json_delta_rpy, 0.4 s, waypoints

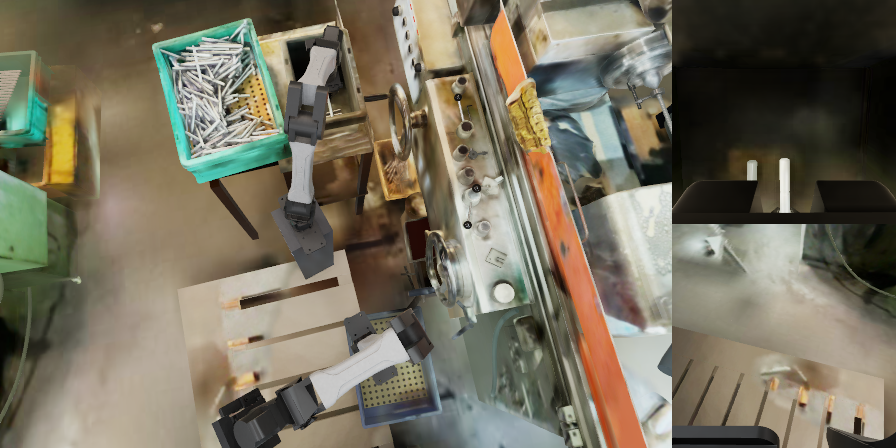R -332 -214 206, -73 -1 -68, 0 100 -1, 74. L 259 523 22, 5 21 -98, 96 -29 -2, 7. Camera -75 -144 1292, 12 22 -97, 88 -48 0

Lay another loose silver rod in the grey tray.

{"right": {"position": {"x": 0.1, "y": 0.1, "z": -0.5}, "rotation": {"roll": 0.0, "pitch": -0.1, "yaw": 0.0}}, "left": {"position": {"x": 1.1, "y": 0.3, "z": 1.6}, "rotation": {"roll": 0.2, "pitch": -0.3, "yaw": -0.5}, "grip": 0.00}}
